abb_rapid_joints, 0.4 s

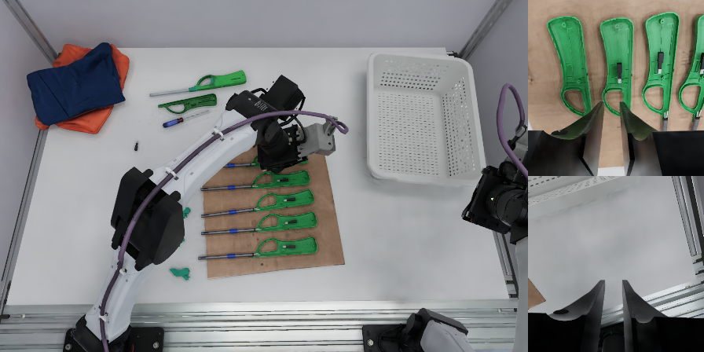R joints -22 65 62 -57 1 0, 226 -400 185, 45 -20 -87, -40 -92 0, 20. L joints -40 136 124 -62 18 46, 376 -32 75, 0 -42 -91, -100 -3 1, 12. Camera 10 10 870, 39 -2 -92, -1 -100 1
T_ROB_R: MoveAbsJ [-22.3,64.7,61.8,-57.5,0.6,0.3], vmax, fine, tool0;
T_ROB_R: g_MoveTo 19.6;
T_ROB_L: MoveAbsJ [-39.7,135.5,124.0,-61.7,18.4,46.2], vmax, fine, tool0;
T_ROB_L: g_MoveTo 11.9;

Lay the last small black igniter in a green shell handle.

T_ROB_R: g_MoveTo 18.4;
T_ROB_L: MoveAbsJ [-24.0,127.6,111.5,-65.5,21.6,65.5], vmax, fine, tool0;
T_ROB_L: g_MoveTo 28.9;
